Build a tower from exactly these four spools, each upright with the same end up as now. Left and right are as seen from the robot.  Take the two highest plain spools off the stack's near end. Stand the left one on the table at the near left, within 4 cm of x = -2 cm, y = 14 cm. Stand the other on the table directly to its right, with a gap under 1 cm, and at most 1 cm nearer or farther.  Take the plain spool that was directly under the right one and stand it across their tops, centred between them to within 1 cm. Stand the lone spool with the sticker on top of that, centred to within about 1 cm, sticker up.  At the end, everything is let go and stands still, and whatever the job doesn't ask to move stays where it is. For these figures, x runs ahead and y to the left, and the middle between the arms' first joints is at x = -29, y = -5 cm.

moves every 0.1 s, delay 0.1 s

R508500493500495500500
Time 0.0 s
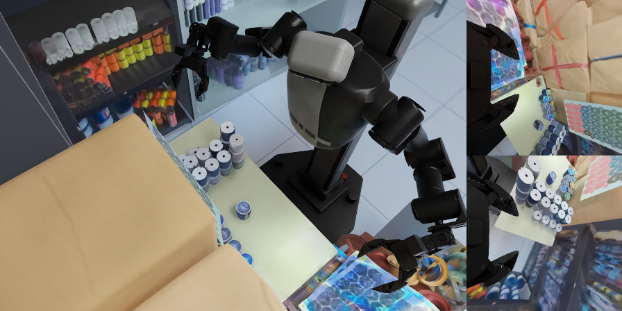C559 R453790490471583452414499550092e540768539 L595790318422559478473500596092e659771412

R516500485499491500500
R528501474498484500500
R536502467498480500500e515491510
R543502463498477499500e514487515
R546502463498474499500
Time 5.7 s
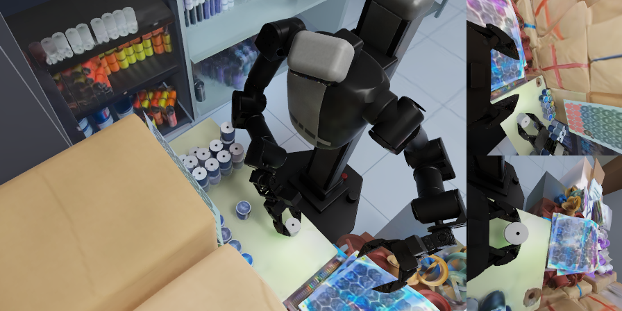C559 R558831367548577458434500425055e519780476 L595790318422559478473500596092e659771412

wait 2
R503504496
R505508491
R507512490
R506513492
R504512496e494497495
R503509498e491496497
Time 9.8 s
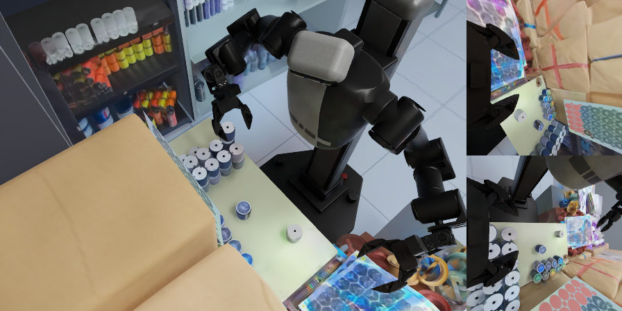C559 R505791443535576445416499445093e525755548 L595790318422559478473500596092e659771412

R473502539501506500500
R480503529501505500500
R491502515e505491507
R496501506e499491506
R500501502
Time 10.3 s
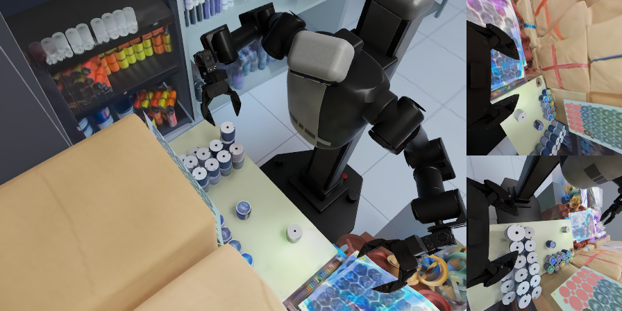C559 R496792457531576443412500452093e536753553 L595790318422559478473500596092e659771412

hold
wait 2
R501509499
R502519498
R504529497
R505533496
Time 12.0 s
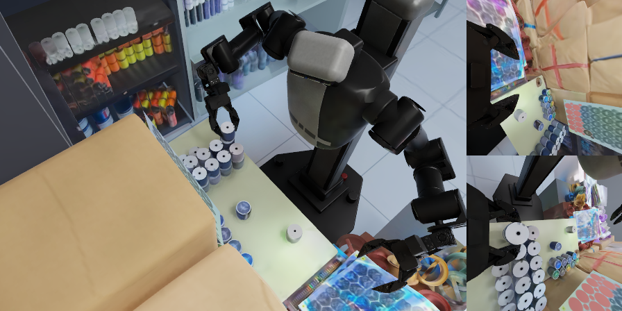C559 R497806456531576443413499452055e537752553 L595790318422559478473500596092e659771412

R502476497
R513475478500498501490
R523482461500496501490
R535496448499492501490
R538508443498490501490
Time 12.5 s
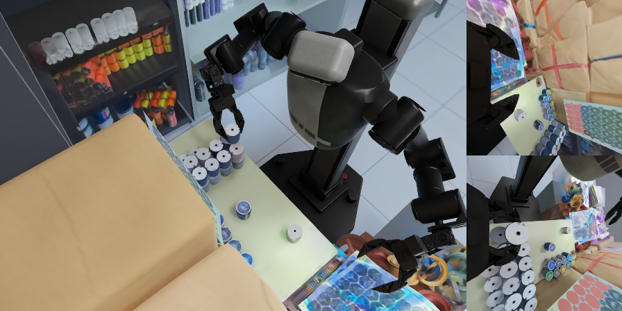C559 R503800446532577445413500450055e529754550 L595790318422559478473500596092e659771412

R542513442499488500490
R541513441499488500490
R540513440499488500490
R540513440499488500490
R540514440499489500490
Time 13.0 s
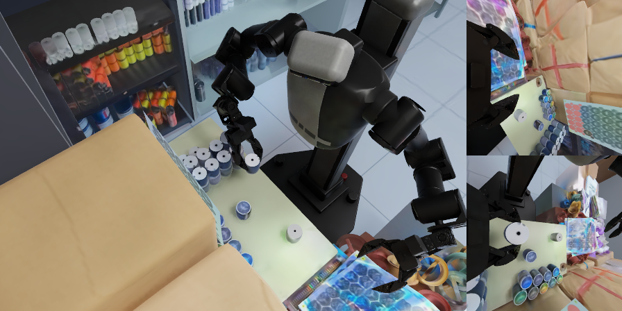C559 R523807417541577451423500436055e509764530 L595790318422559478473500596092e659771412

R539515441499489500490e494527429
R538522444500490500490
R536528446500492500490
R530534454500495500490
R525537460
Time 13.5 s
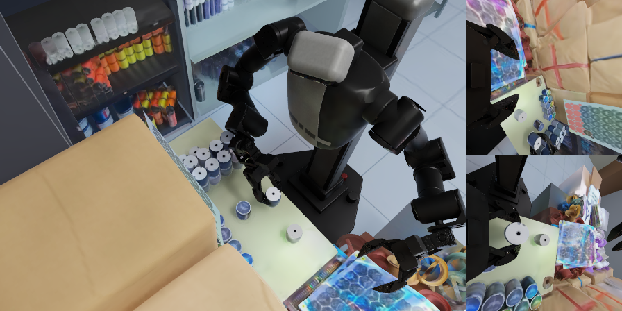C559 R541819389548576457434500425055e507776499 L595790318422559478473500596092e659771412

R517533473
R512525482
R504512491
R501502496
R499498498
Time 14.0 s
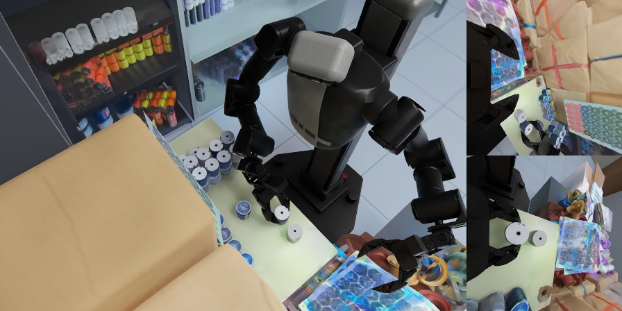C559 R548832379549577458434500425055e513779489 L595790318422559478473500596092e659771412

R498498498
R498498499
R499498499
R499498499
R499498499
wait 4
R503505496
R505509492
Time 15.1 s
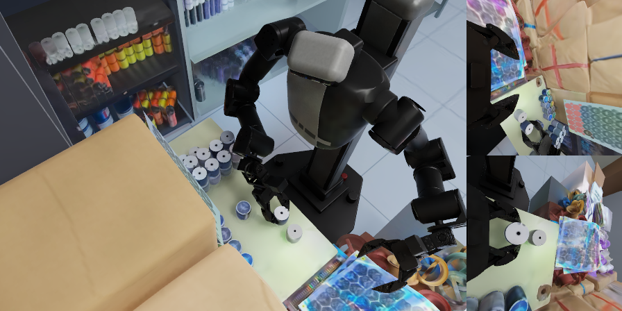C559 R548831378548576458434500425055e513779488 L595790318422559478473500596092e659771412

R506513492
R506514493
R504513496
R503510498
R502505500
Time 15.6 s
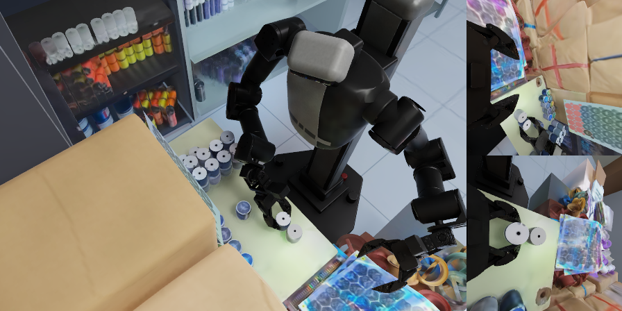C559 R550837375548576457434499425055e515780485 L595790318422559478473500596092e659771412

R502502501
R502501501e496498499
R502501501
hold
hold
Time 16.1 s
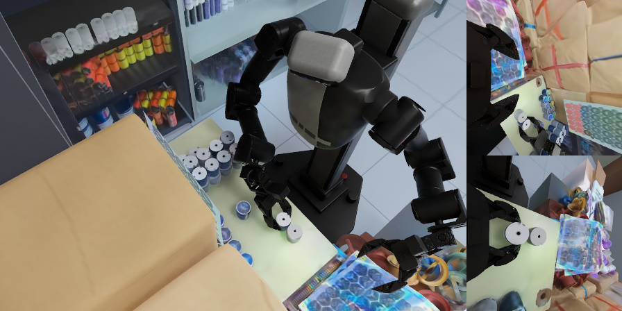C559 R550837375549576457434500424055e514779485 L595790318422559478473500596092e659771412

hold
hold
R501500500500500500539
R501500500500500500539
R500500500500500500532
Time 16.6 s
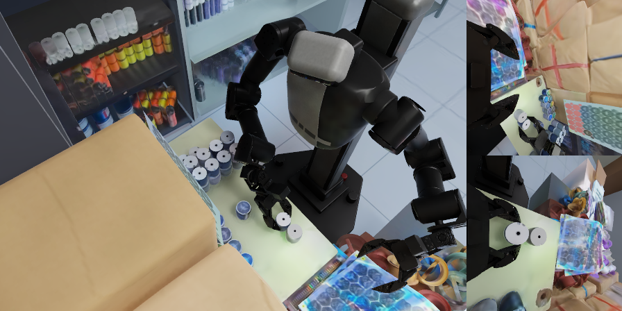C559 R550837375548576458434500424078e514779485 L595790318422559478473500596092e659771412

R500500500500500500515
hold
hold
hold
R495491503
R491482507
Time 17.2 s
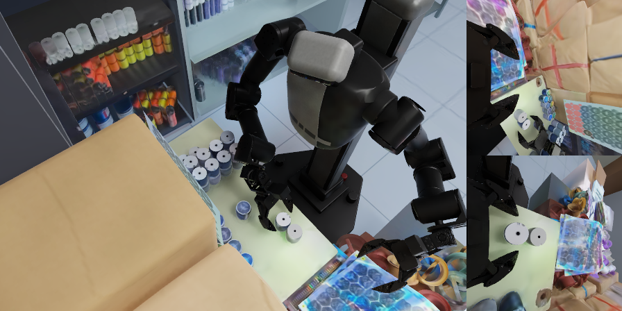C559 R550837375549577458435500424093e513779486 L595790318422559478473500596092e659771412

R483469513
R478461519
R471462530499508501500
R467467540499515501500
R469478550500518500500
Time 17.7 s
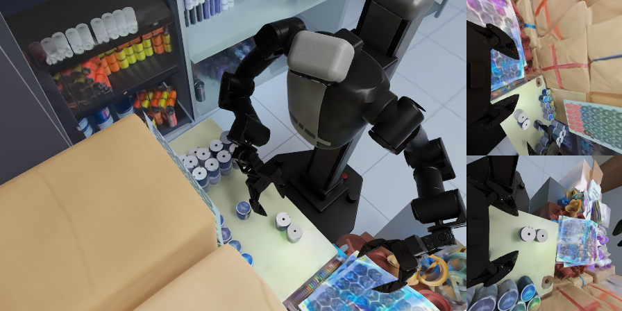C559 R540821386545577454429500429093e509776496 L595790318422559478473500596092e659771412

R468483552499519500500
R469486555500519499500
R468486556500519499500
R467487556500519500500
R467489557501519500500
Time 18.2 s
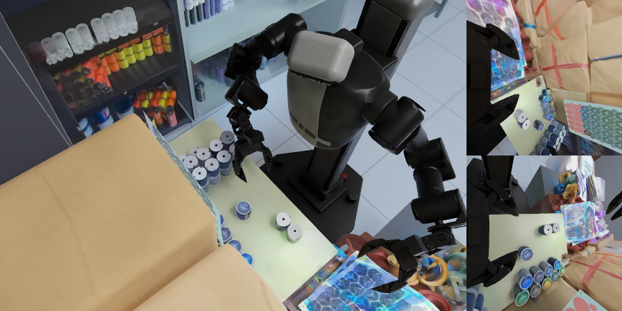C559 R523812412527576441410499456093e519771527 L595790318422559478473500596092e659771412

R467491558501519499500e559476550
R466492558501519500500e569475541
R465496560502520500500
R465498561501520500500
R468501557501519500500
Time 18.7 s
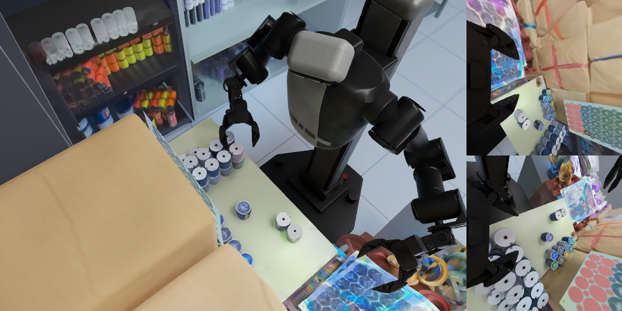C559 R507807438508576435401499487093e547760547 L595790318422559478473500596092e659771412

R470504553502518499500
R478503539502513499500
R483503530502509500500
R491501515501504500500
R497501507
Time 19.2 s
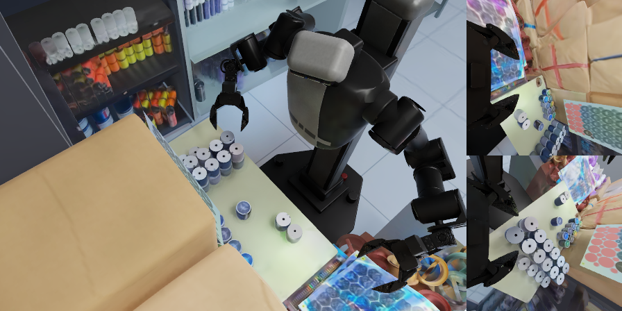C559 R495807457493577436400500510093e567753548 L595790318422559478473500596092e659771412

hold
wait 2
R499510499
R499519497
R499527495
R499530494
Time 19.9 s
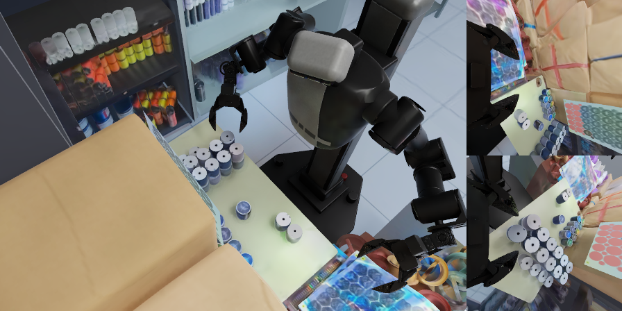C559 R494812458493577436401500511093e567753547 L595790318422559478473500596092e659771412

R500525495
R500518497e494500503
R499509498500500500460e494497505
R500504500500500500460
R501501500500500500460
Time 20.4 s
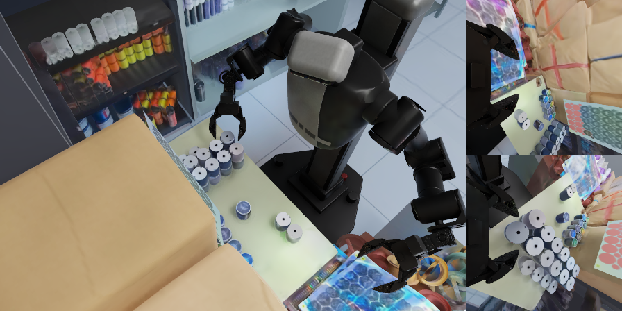C559 R494821456493577436401500511080e564755548 L595790318422559478473500596092e659771412

R501501500500500500474
R501501500500500500489
R501501500500500500491
R501501500500500500491
R501489501500500500491
R501477501
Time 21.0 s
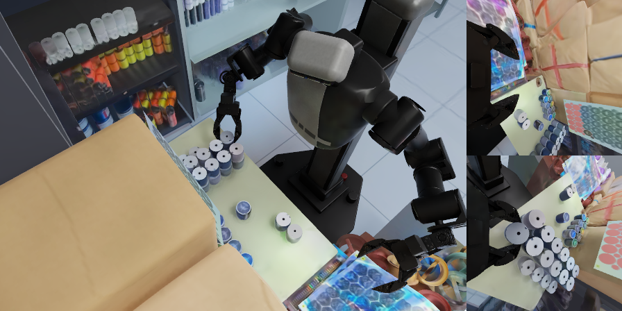C559 R494821456493577436401500511055e564754548 L595790318422559478473500596092e659771412

R499457500499497501490
R499445500499495501490
R509451483500487502490
R520462465500479503490
R531484450499475502490
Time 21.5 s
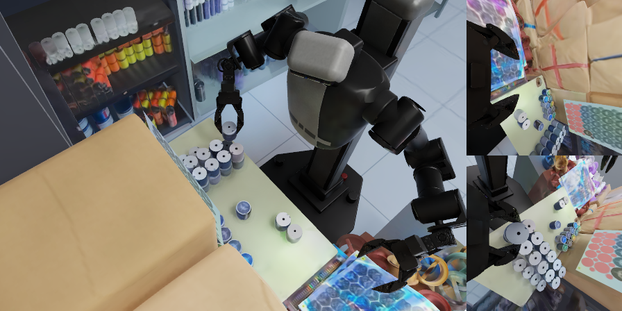C559 R498802453502577436400501499055e555754550 L595790318422559478473500596092e659771412

R535501444499476502490
R539509442499476500490
R540509442499475500490
R538509443499475501490
R537509443499475501490
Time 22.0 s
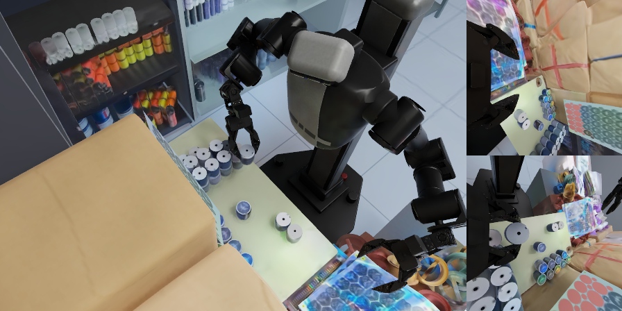C559 R517804426527577442409501458055e520761540 L595790318422559478473500596092e659771412

R537510443499476501490e454521428
R537509442499476501490e467519423
R538509442499480501490
R535511442499486502490
R534511447500492501490
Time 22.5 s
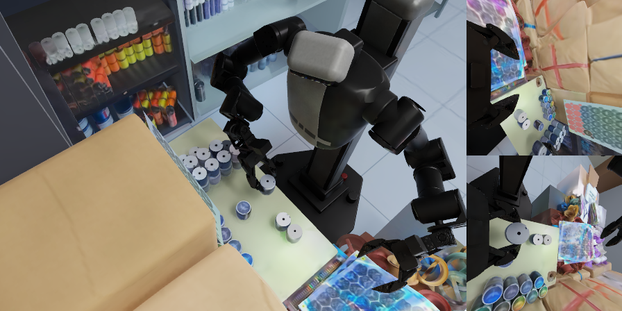C559 R536810398547576455431500428055e501771507 L595790318422559478473500596092e659771412

R531511452500497500490
R523509464
R517507475
R507503486
R501500495
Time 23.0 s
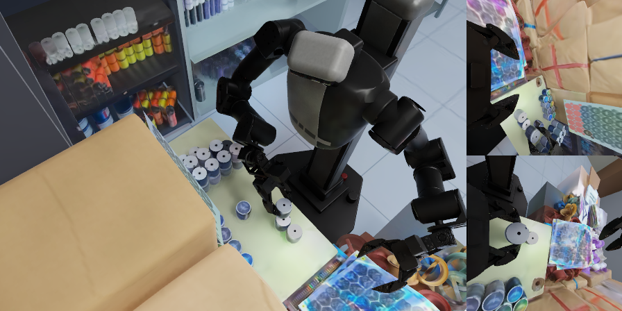C559 R548815379549576458434501425055e504775485 L595790318422559478473500596092e659771412

R498499499
R498498499
R498498499
R498498499
R498499499
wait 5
R504500494
R508501488
R514503482
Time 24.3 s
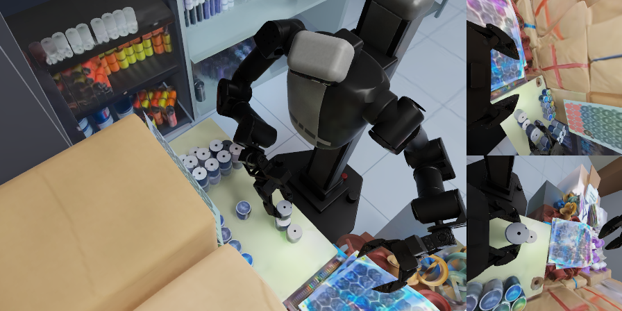C559 R549815377548576457434500425055e505775483 L595790318422559478473500596092e659771412

R516506480
R514511484
R509515490
R505514497
R504511500
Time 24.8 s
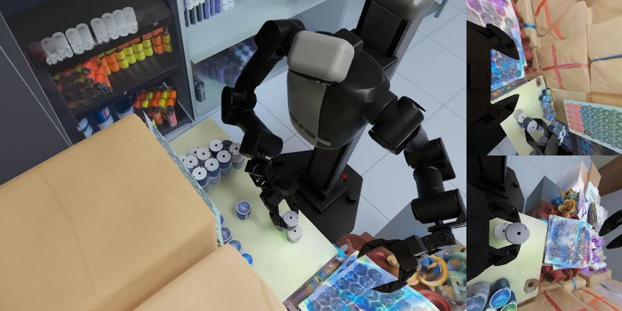C559 R554819369548576457434499425055e509776476 L595790318422559478473500596092e659771412

R503506501
R502503501e497498500
R502502501e496498500
hold
R502501501
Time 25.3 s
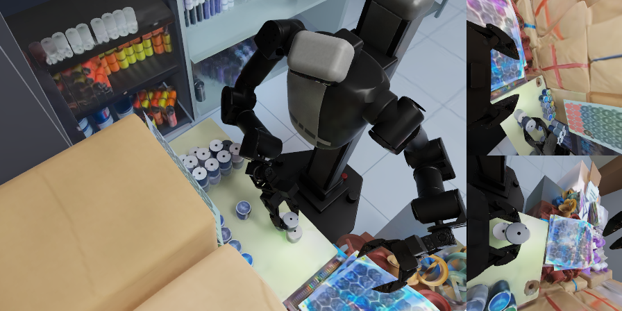C559 R554821369548576457434500425055e509776476 L595790318422559478473500596092e659771412

R502501501
hold
hold
hold
R501500500500500500539
R501500500500500500539
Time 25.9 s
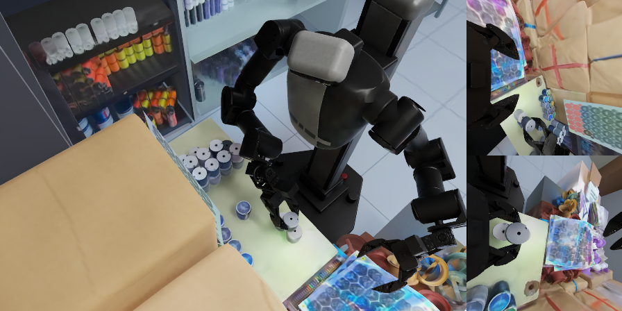C559 R554821369548576458434500425057e509776476 L595790318422559478473500596092e659771412

R500500500500500500532
R500500500500500500515
hold
hold
hold
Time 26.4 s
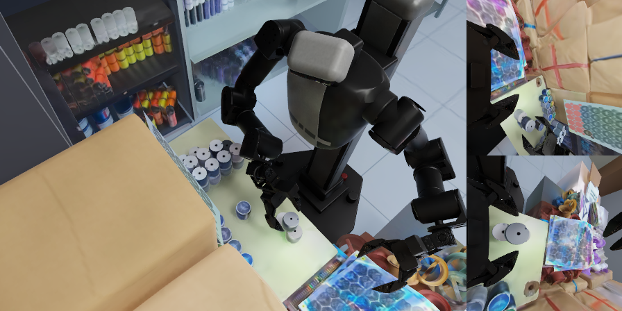C559 R555821369549576458434500425093e508775477 L595790318422559478473500596092e659771412

R491496508
R482492515
R465490524500502501500
R455490529500504500500
R443499527500507500500
R437508522500509500500
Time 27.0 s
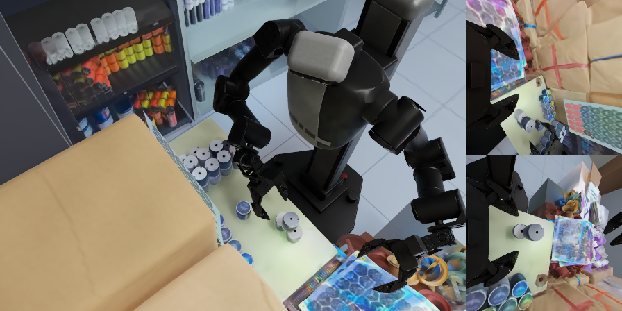C559 R540817379547577456432500427093e502773487 L595790318422559478473500596092e659771412

R438514519500509500500
R441515517500509500500
R455512513501507500500
R466509510501505500500
R484504505e503501506
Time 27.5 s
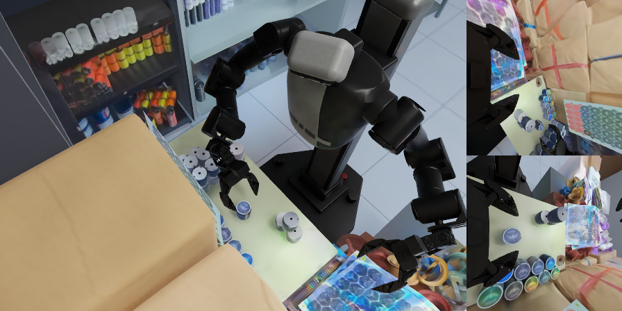C559 R514823387541577450423500436093e498770501 L595790318422559478473500596092e659771412

R494503503e505503502
hold
hold
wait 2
R501510498
R502519497
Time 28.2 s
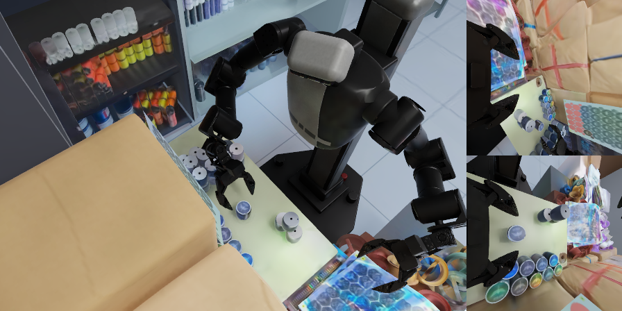C559 R511824388540577450422500437093e500771502 L595790318422559478473500596092e659771412

R504529498
R505533497
R505528498
R504520499
R502510499500500500460
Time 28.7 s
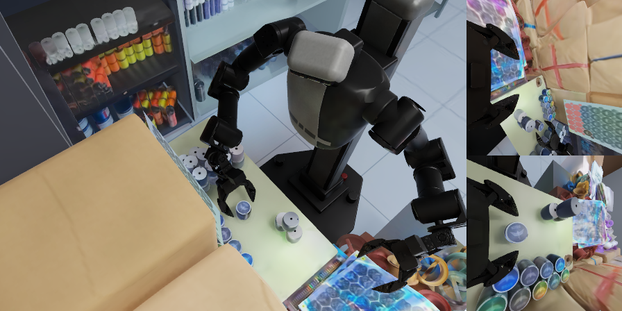C559 R512836386540577450422500437093e502773500 L595790318422559478473500596092e659771412

R501505500500500500460
R501502500500500500460
R501501500500500500474
R501501500500500500489
R501501501500500500491
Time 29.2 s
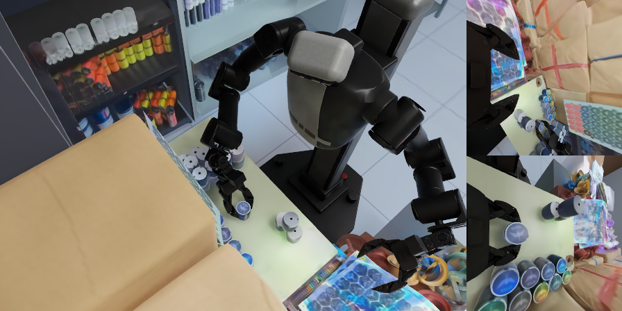C559 R513838386540576450422500437055e503773500 L595790318422559478473500596092e659771412

R501501501500500500491
R501501501500500500491
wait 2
R502488500
R503476499
R505453495499498500490
R505438493
R514430487497494501490
